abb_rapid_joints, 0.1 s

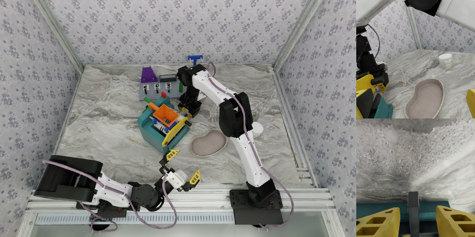R joints 30 142 129 -81 -12 69, 381 -43 55, -18 13 -98, -64 -77 1, 33. L joints -97 90 15 79 -51 17, 99 -29 185, 71 -70 4, -67 -70 -24, 89. Camera -112 -3 855, 50 1 -86, 0 -100 -1
T_ROB_R: MoveAbsJ [30.5,142.0,128.7,-81.5,-11.6,69.2], vmax, fine, tool0;
T_ROB_R: g_MoveTo 33.0;
T_ROB_L: MoveAbsJ [-97.3,90.2,15.5,78.8,-51.5,17.3], vmax, fine, tool0;
T_ROB_L: g_MoveTo 89.4;

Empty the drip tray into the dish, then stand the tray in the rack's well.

T_ROB_R: MoveAbsJ [30.3,142.8,127.6,-79.4,-13.2,68.5], vmax, fine, tool0;
T_ROB_R: g_MoveTo 31.6;
T_ROB_L: g_MoveTo 89.7;
